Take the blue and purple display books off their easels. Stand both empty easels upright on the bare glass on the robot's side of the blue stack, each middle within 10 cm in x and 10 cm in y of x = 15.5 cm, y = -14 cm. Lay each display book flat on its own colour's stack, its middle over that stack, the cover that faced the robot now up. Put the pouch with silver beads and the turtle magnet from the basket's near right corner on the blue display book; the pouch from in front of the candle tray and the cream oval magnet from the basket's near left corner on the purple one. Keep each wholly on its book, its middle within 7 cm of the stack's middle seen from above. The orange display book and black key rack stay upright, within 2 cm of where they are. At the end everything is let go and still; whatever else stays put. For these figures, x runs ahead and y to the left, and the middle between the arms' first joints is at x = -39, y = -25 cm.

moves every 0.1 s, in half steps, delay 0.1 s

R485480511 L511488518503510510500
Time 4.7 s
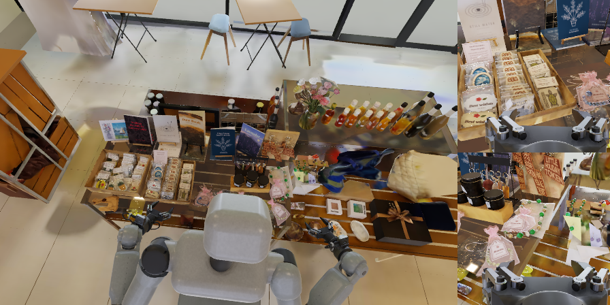C558 R622818346475559577595502530090e578798226 L429817364531559575593498463089e411773222

R470460520 L521476535504518518500
R446426537500496497500e539474484 L541452567509534531495
R432404550e610378419 L552438585512544541495e348474632
R419400550497492493500 L560430595516548546493e335448667
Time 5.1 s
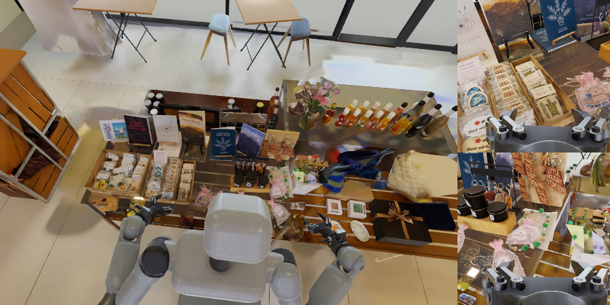C558 R616807352475558578596503528090e584792224 L434812373533562571584514448087e397772234

R412416540489492495500e676242420 L562434592513548547500
R400422546489490495500e663258480 L559434592513548547494
R394426551489490495500e644294530 L554434596513548547500
R390440556490488493500 L552440595513548547494
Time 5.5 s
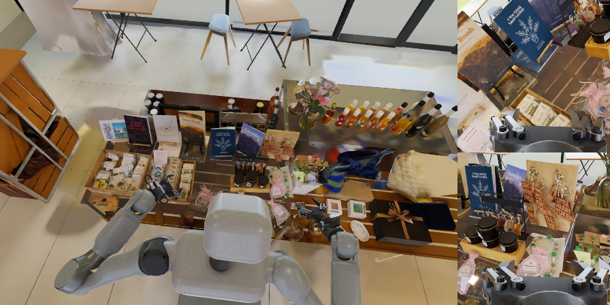C558 R599785364475558577596502529090e614752216 L448797394536567564547546425079e370747277

R399446560493490493500 L551444596513546547500
R398452569495496496490e598410623 L551452596513544547494
R396460572495500496490e592436649 L550458598514546549500
R388472577497500498484 L558468597502526538495
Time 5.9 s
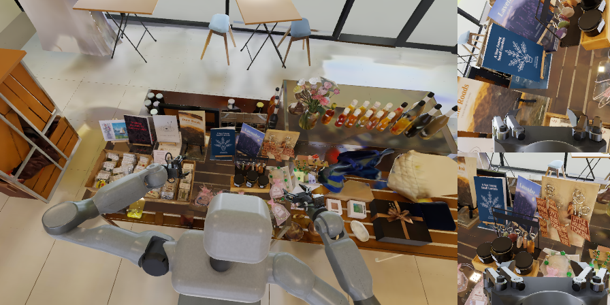C558 R585775376478561576596501528085e632734233 L458787410535572559509561421074e370708310

R381474582497498498490 L563470600493506527500e626378633
R378480587498498499486 L570478600487494518500e639406625
R375480594501498498490 L570480605484486515500
R380484591498500499486 L572488604482482514500
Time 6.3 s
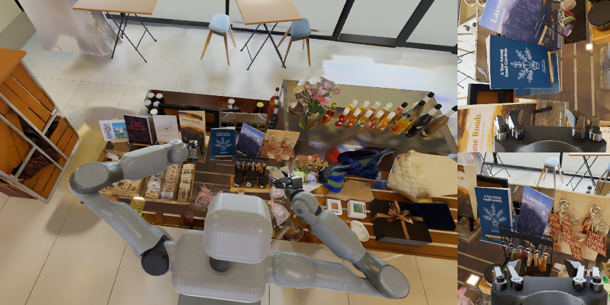C558 R566771393482563575597500523068e643730271 L472783428524582552494555417071e395685336

R381484586497500500490 L579490606483484513500
R409484565500498500491 L579496606483482513495e677488584
R432490542 L579494609483482513495e688508575
R469496519e484476543 L572492609485484514495
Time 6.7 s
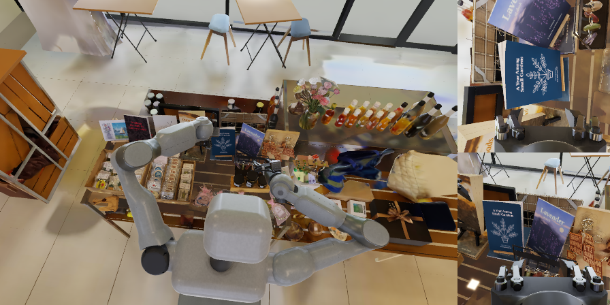C558 R548768407483564575598501522055e639729305 L488782447510591541499542409068e427681355

R488498506e494476515 L566494607486482512500
R502496501 L547494581491486509500
L531492560498490506500
L505492534500494503500
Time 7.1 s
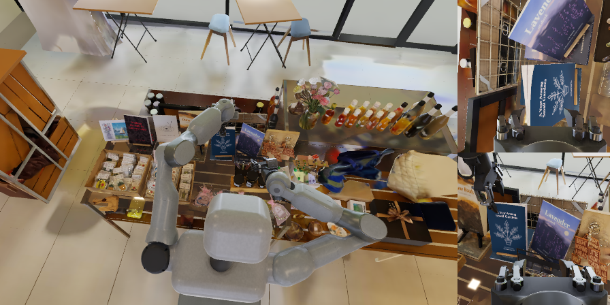C558 R546768409483564575597500522054e637726309 L500782462498595532504532405065e457691365

L510498510
hold
hold
hold
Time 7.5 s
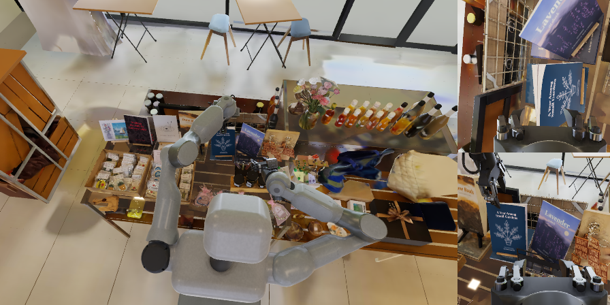C558 R546768409483564575597500522054e637726309 L501781465497595532506533406065e460696367

hold
hold
hold
hold
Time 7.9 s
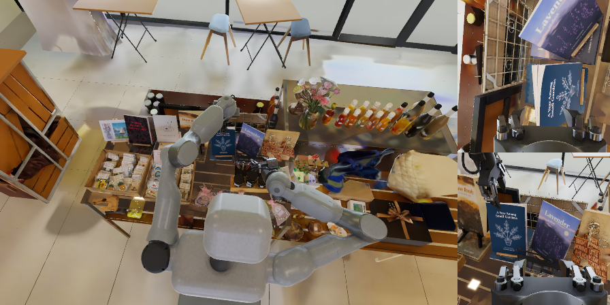C558 R546768409483564575597500522054e637726309 L501781465498595532506532406065e460696367

hold
hold
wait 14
L501526506
L503550510
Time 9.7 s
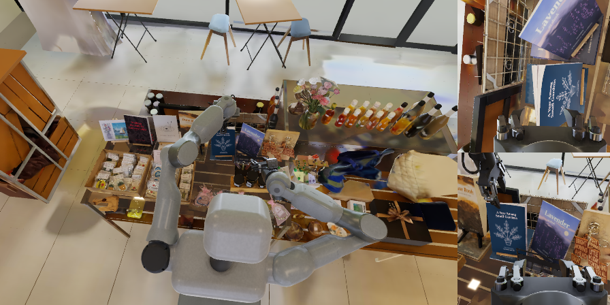C558 R546768409483564575597500522054e637726309 L501782465498595532506533406065e460697367

L502570514
L501572518
Re498486503 L501558518
Re498484503 L502544514
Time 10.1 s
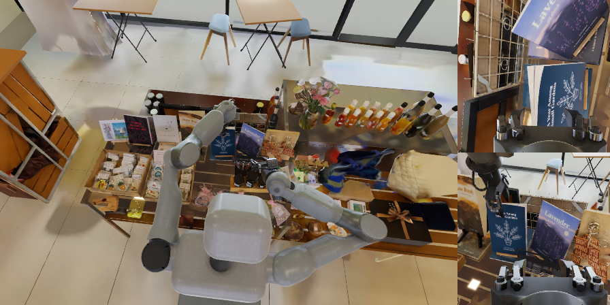C558 R546768409483564575597500522054e637726309 L501794468497595532505532405065e460706370

L501514491492500497491
L502494467484500498491
L500482453478498499484
L500480446477498498488
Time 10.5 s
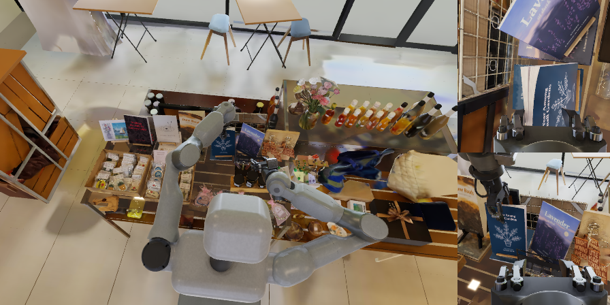C558 R546768409483564575597500522054e637724308 L501797464498597524506524403056e461710371

L502486447478500496482
Re498482503 L499490450480500498487
Re498482503 L496494465486500499484
L495496476490500500490
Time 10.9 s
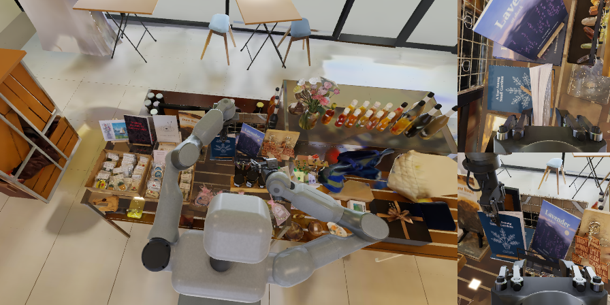C558 R546768409483564575597500522054e637723308 L502795453500600509506509401036e460709371

L495498489494500501490
L497498500500498500494
hold
hold
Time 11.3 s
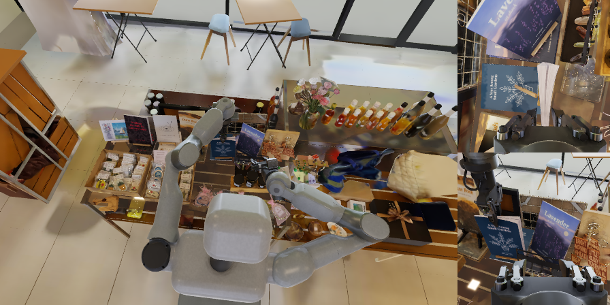C558 R546768409483564575597500522054e637723308 L502794451500600505506505400025e460709371

hold
hold
L497486500500500500475
L498472499500500500475
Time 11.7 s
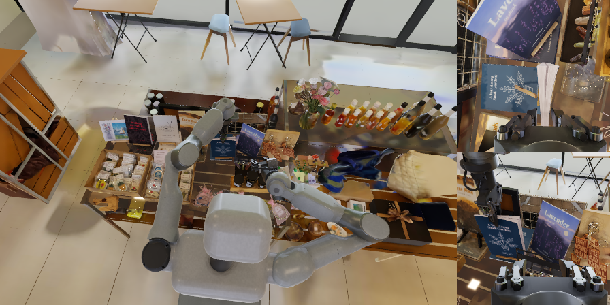C558 R546768409483564575597500522054e637722308 L502794451500600505506505400022e460709370

L500442497503500500482
L500420497506500502482
Re498486503 L500422500523500502481
Re498484503 L499434504540500502490
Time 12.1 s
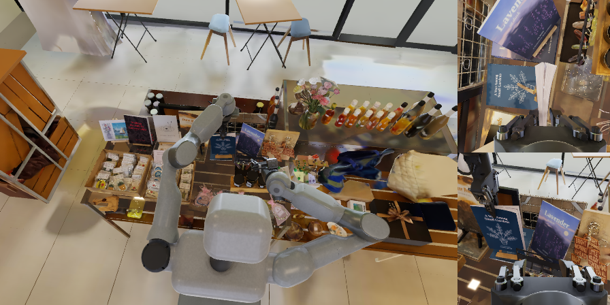C558 R546768409483564575597500522054e637722308 L501783451499599510507510401019e458701368

L501456486530504502490
L510472473516506502490
L492486460508510506490
L477490444504516508490
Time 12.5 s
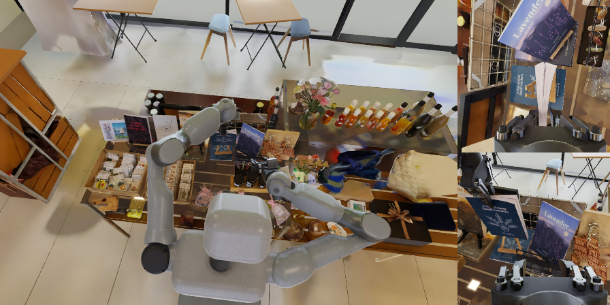C558 R546768409483564575598500522054e637721308 L502775449499596529506529404019e447686362

L465494408501528508490
L456494387501538508490
Re498486503 L446496397501560516490e428428428
Re498484503 L440498419504578522490e443438429
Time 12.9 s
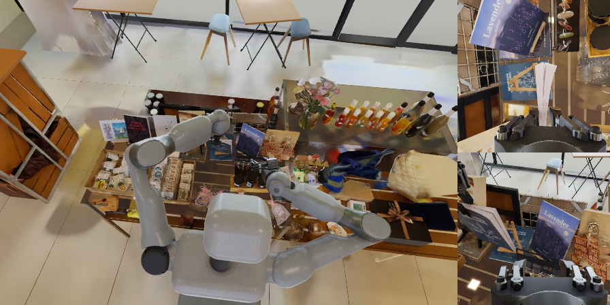C558 R546768409483564575598500522054e637720308 L495773433501595531482530406019e433676353

R483504513501504498500 L421500445506592529490
R464510526 L415502458507602532490
R428526542500502500500 L411504463505602534490
R409536557503504500500 L413504464505602534490
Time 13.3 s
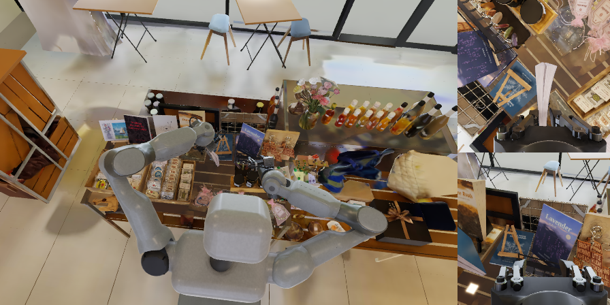C558 R541768413485563576598501519054e633718315 L480773423503594534421523443019e420668341

R395542562503504500500 L415502468504604532490e402520448
R391546562501504498500 L418502470504602532490e392540451
R394544564503504500500 L426498479513596539490
R394544564504504498500 L433496483522590548490
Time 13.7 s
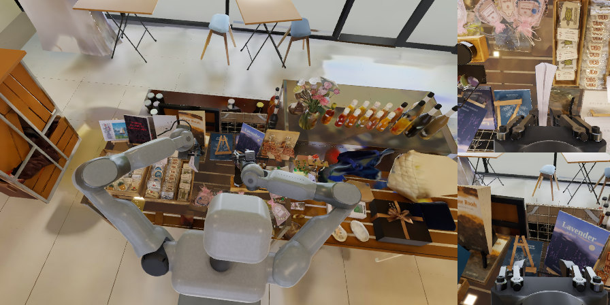C558 R523774426488560579599501514054e617717337 L462773418505593535401500515019e402671330

R411554564e398510576 L442496485530588554490
R422562567501502498500e405516562 L443494486535590557490e456500431
R450574572 L441492487539594563490e464488417
R464586573 L433494486541602569490e474474402
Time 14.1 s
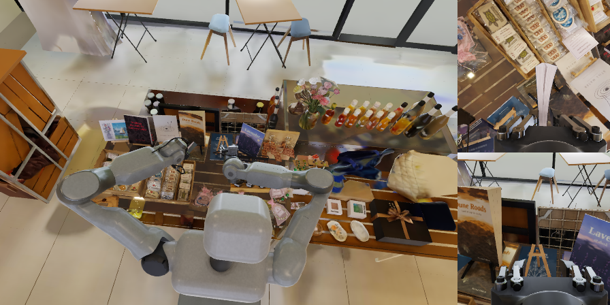C558 R507784440490559580599501511054e599721352 L451772418499585553430462560019e390675321

R484592573 L436494486540600571490e490462401
R492590569 L437498481540600571490e502456402
R498568550 L448504477528578557490e506462423
R501548533 L459510475518556543490e508472444
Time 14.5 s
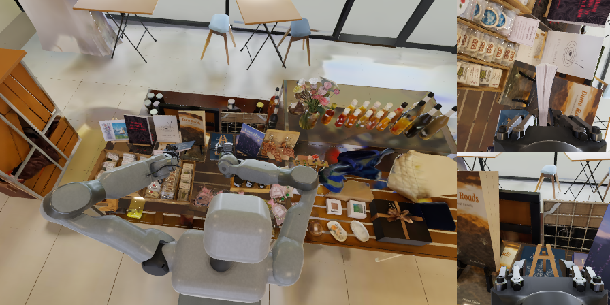C558 R503800453490559580599501511054e590728357 L443769419504570572485429569019e388671308

R501520516 L476508482506522519490
R503508507 L491500496
L499496502
hold
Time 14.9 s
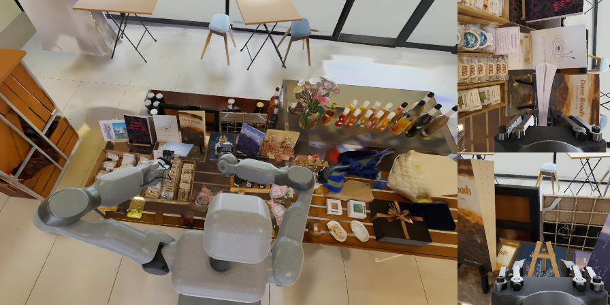C558 R503804456490559580599501511054e587731358 L439770416507567574506426567019e389668302

hold
hold
R503498502
R502496501
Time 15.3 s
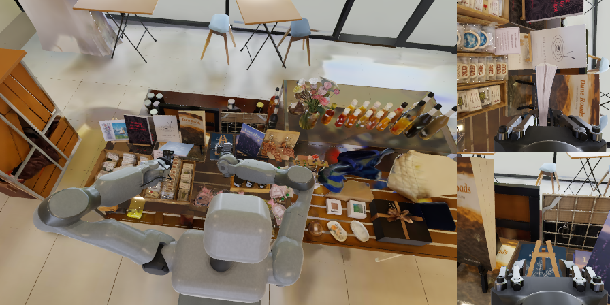C558 R503804456491559580599501511054e587731358 L439770416507567574506426567019e389668302

R502496501
hold
hold
hold
